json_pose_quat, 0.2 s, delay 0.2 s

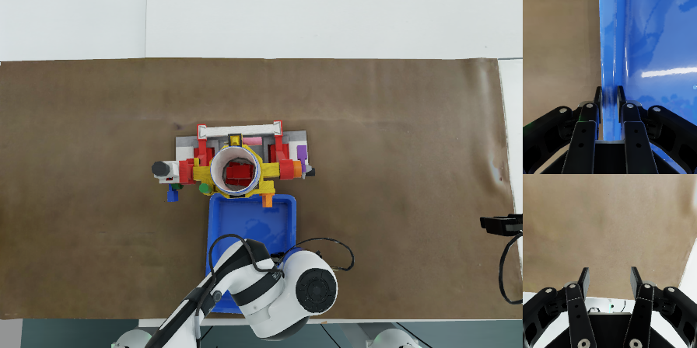R 429 -454 306, 0 0 -100, 9 -100 0, 54. L 326 -82 39, 0 1 -100, 4 100 1, 18. Camera 459 2 858, 12 0 -99, -1 -100 0
{"right": {"position": [0.429, -0.454, 0.306], "rotation": [0.001, -0.999, -0.043, 0.000], "gripper": 0.054}, "left": {"position": [0.326, -0.082, 0.039], "rotation": [0.001, 0.021, 1.000, 0.004], "gripper": 0.018}}

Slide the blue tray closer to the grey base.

{"left": {"position": [0.378, -0.075, 0.035], "rotation": [-0.003, -0.019, 1.000, 0.004], "gripper": 0.000}}
